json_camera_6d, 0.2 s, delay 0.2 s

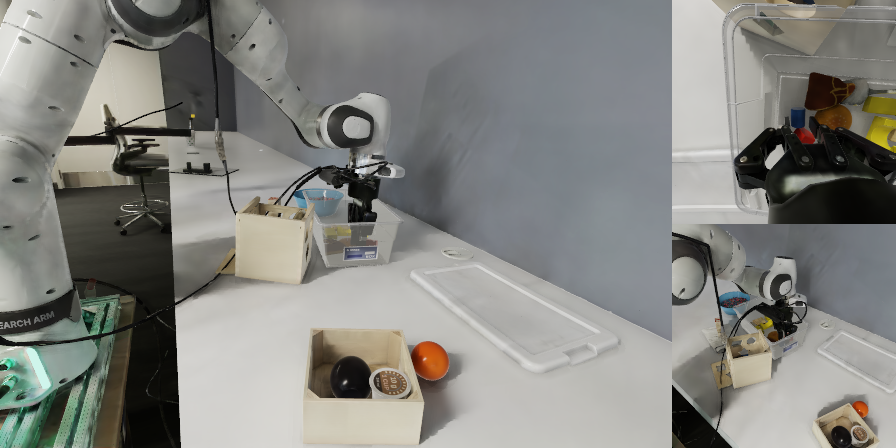R 54 48 885, -9 97 21, -27 -23 93, 39. Camera 366, 3 -95 -32
{"arm": {"position": [0.054, 0.048, 0.885], "rotation": [-0.958, -0.022, -0.287, -0.274, -0.231, 0.934], "gripper": 0.039}}

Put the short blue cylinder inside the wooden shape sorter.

{"arm": {"position": [0.057, 0.067, 0.891], "rotation": [-0.958, -0.024, -0.285, -0.272, -0.231, 0.934], "gripper": 0.039}}
